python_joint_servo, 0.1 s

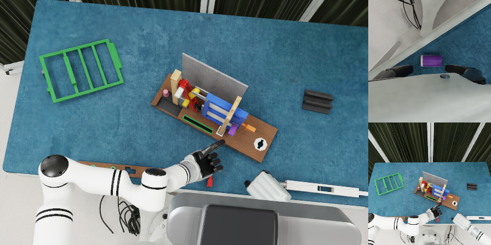R joints 8 -71 10 -105 -114 36 -40, 245 -214 43, 8 -5 -100, 55 83 0, 45, tips -9 69 134, -8 135 140, -15 90 84, -33 89 79, -52 94 76. L joints -60 -108 -46 -103 -38 59 -35, 364 -83 136, 70 -72 4, 2 -4 -100, 24, tips -7 69 135, -5 117 141, 6 84 87, 23 85 82, 42 91 79. Camera 202 15 1118, 21 2 -98, 10 -99 0
right.servo_j([0.145, -1.237, 0.172, -1.837, -1.988, 0.633, -0.694])
right.gripper.move(0.045)
right.move_thumb(-0.009, 0.069, 0.134)
right.move_index(-0.008, 0.135, 0.140)
right.move_middle(-0.015, 0.090, 0.084)
right.move_ring(-0.033, 0.089, 0.079)
right.move_little(-0.052, 0.094, 0.076)
left.servo_j([-1.045, -1.879, -0.809, -1.804, -0.668, 1.022, -0.619])
left.gripper.move(0.024)
left.move_thumb(-0.007, 0.069, 0.135)
left.move_index(-0.005, 0.117, 0.141)
left.move_middle(0.006, 0.084, 0.087)
left.move_ring(0.023, 0.085, 0.082)
left.move_little(0.042, 0.091, 0.079)

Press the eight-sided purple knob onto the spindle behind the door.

right.gripper.move(0.051)
right.move_index(-0.008, 0.134, 0.140)
left.servo_j([-1.091, -1.904, -0.839, -1.778, -0.672, 1.079, -0.660])
left.gripper.move(0.032)
